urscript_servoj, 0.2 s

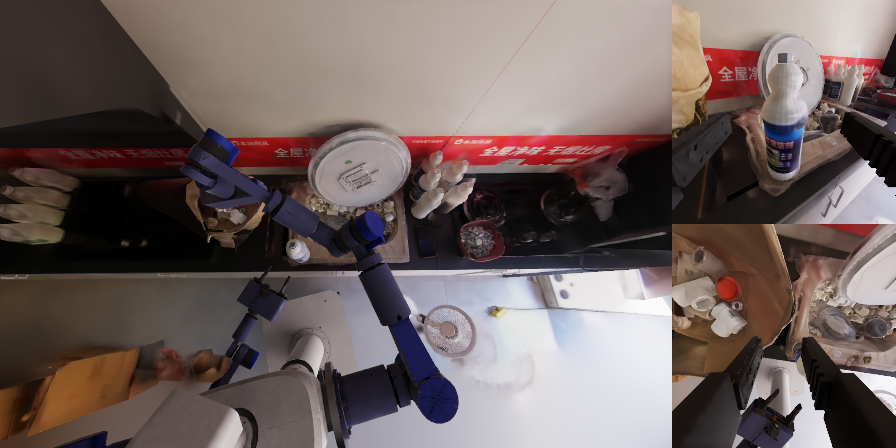R joints 22 101 44 -46 48 116 47, 613 -53 399, 21 -4 -98, -6 -100 3, 27. L joints 83 103 -34 -109 32 26 -14, 390 -57 209, 74 -68 -5, -68 -74 1, 77. Base. Head -28 47. Camera 280 -252 1050, 28 -7 -96, -24 -97 0
servoj([0.3790, 1.7583, 0.7635, -0.8044, 0.8454, 2.0300, 0.8255]) # right
rq_move(170) # right
servoj([1.4554, 1.7961, -0.5872, -1.9049, 0.5512, 0.4625, -0.2421]) # left
rq_move(15) # left
set_base([0.000, 0.000, 0.0000])
set_head([-0.4878, 0.8203])

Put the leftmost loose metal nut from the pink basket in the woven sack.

servoj([0.3786, 1.7531, 0.7635, -0.8124, 0.8474, 2.0344, 0.8269]) # right
rq_move(173) # right
rq_move(12) # left
set_base([0.000, 0.000, -0.0003])
set_head([-0.4856, 0.8202])
